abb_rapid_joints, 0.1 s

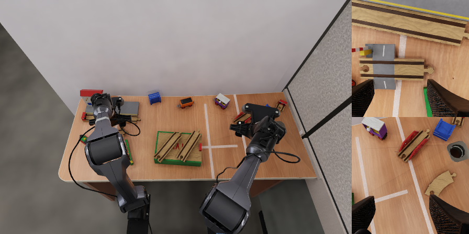R joints -37 64 -53 13 59 -27, 226 -273 199, 44 -11 -89, -23 -97 0, 67. L joints 21 99 -66 4 57 9, 313 278 81, 7 8 -99, 15 -99 -7, 65. Camera -130 13 921, 50 -1 -86, -2 -100 0
T_ROB_R: MoveAbsJ [-37.5,63.7,-52.9,12.7,59.2,-26.9], vmax, fine, tool0;
T_ROB_R: g_MoveTo 66.9;
T_ROB_L: MoveAbsJ [20.7,99.3,-66.0,4.3,57.2,8.8], vmax, fine, tool0;
T_ROB_L: g_MoveTo 65.0;

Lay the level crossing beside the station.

T_ROB_R: g_MoveTo 65.5;
T_ROB_L: MoveAbsJ [18.6,98.9,-65.3,6.9,56.3,-16.8], vmax, fine, tool0;
T_ROB_L: g_MoveTo 66.3;
